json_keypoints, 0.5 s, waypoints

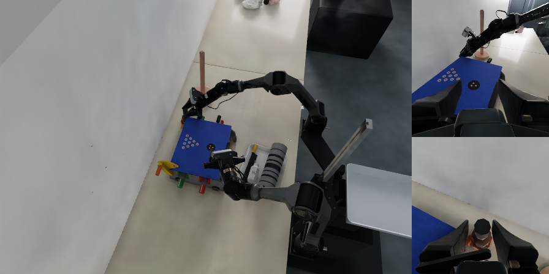R 627 -172 123, 74 35 -58, 42 -91 -2, 39. L 403 59 223, 41 -85 -34, -90 -43 0, 62. Camera 316 639 1234, 13 -52 -84, -97 -25 0
{"right": {"points": [538.0, -214.5, 191.9, 614.2, -145.6, 123.2, 638.9, -199.3, 122.1]}, "left": {"points": [353.9, 161.1, 263.5, 365.5, 41.6, 222.7, 439.6, 76.9, 223.0]}}

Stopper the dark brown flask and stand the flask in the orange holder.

{"right": {"points": [505.8, -230.0, 222.0, 581.8, -160.9, 153.1, 607.3, -215.1, 152.9]}, "left": {"points": [354.0, 161.1, 263.4, 365.7, 41.7, 222.6, 439.6, 76.8, 222.9]}}
